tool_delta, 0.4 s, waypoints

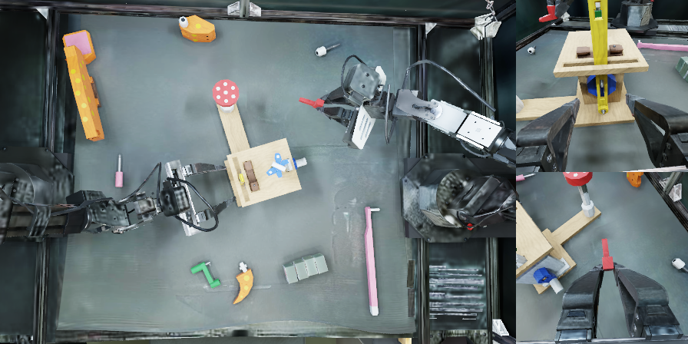R 171 709 172, -72 66 22, 36 8 93, 11. L -22 765 16, 92 26 28, 29 1 -96, 59. Camera 846, 6 100 5, 100 -6 0

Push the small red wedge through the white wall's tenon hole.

R492427478534493459489 L502500500500500500501
